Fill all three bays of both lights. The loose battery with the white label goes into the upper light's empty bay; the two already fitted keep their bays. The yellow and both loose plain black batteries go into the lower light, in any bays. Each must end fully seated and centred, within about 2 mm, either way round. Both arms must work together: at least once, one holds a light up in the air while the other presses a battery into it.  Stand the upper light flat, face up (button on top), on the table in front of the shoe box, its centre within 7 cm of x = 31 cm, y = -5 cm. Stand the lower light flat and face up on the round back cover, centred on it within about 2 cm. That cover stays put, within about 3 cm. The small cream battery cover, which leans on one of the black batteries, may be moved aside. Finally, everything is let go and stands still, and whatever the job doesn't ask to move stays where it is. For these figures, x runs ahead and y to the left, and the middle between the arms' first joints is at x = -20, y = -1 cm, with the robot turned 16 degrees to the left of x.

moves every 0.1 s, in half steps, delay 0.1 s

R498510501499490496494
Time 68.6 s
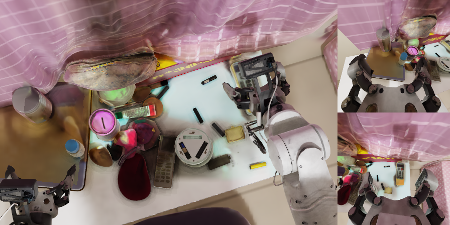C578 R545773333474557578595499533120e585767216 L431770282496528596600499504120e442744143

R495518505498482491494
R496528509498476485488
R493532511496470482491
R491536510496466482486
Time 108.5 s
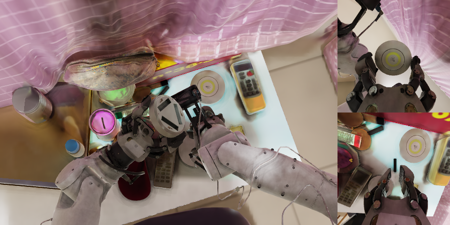C578 R519816316483584551588489546022e601751252 L501755304575465556434455560094e440764193

L501502502507498487490
Re494510490 L501502504
Re494508490 L499498502
hold
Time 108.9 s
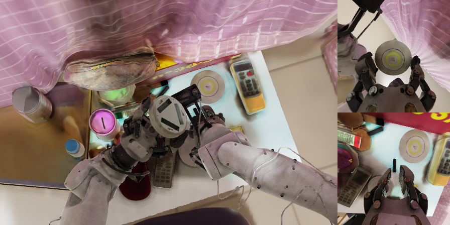C578 R520815316483584552588489546022e601752251 L501755305571457556430458557094e443764195

hold
hold
hold
hold
hold
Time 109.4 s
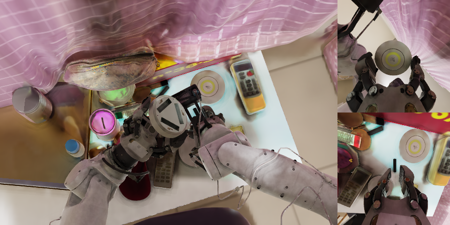C578 R520815316483584552588489546022e600752251 L501755305571457556429458557094e443764195

R497510503
R497520505
R498524506
R501516504
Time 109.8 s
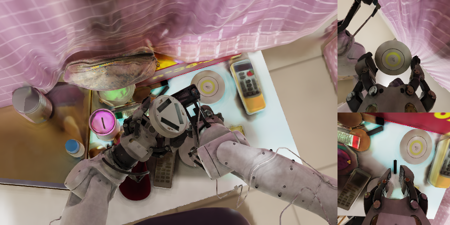C578 R519818317483584552588489546022e599753250 L501755305571456556429458557094e443764195

R501512502
R499512502e491512487
R499516502e489514487
R500516500
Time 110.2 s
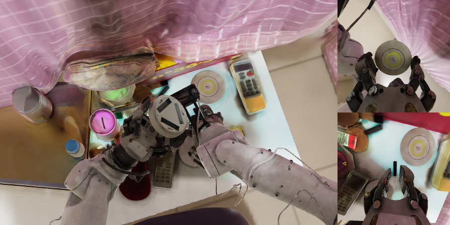C578 R519820318483584552588489547022e598754249 L501755305571456556429458557094e443764195

R502512501
R502510501
R502506501500500500478
R502504499499500498478
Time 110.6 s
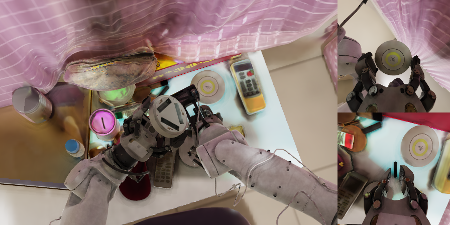C578 R519822318483584552588489546016e598755248 L501755305571456556429458557094e443764195

R501504496498500499490
R501504496498500499491
R502504499498500499491
R502504499498500499491
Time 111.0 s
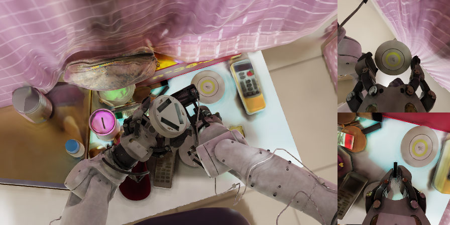C578 R519822318483584552588489546009e598755249 L501755305571456556429458557094e443764195

R502504499
R503504497
R503504497
R502504499
R502504499
R502504499
R502504499
R502504499
R502504499
R503504497
R503504497
R502504499
R502504499
R503488497
R502472494498502501491
R499440496497504512491
R496414501497504518491
R502394501496506524491
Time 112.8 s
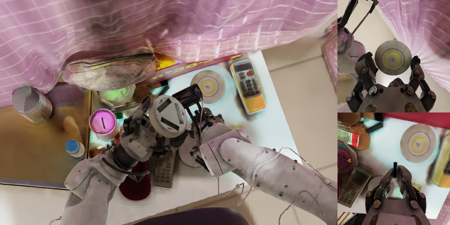C578 R520814316480585548589496545009e601753248 L501755305571456556429458557094e443764195

R502384494492508529491e532488480
R503376495489510532492e527492476
R502378492489510534491
R505376495491512533492
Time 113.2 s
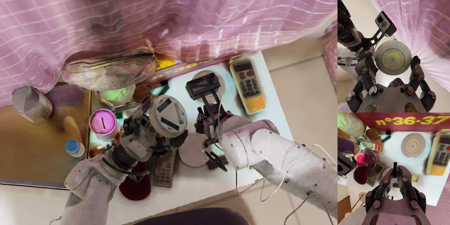C578 R520791313463584540590521538009e607750245 L501755305571456556429458557094e443764195

R506376493489512532492
R494380492489510532492
R485384494491512533492
R467398493492510531492
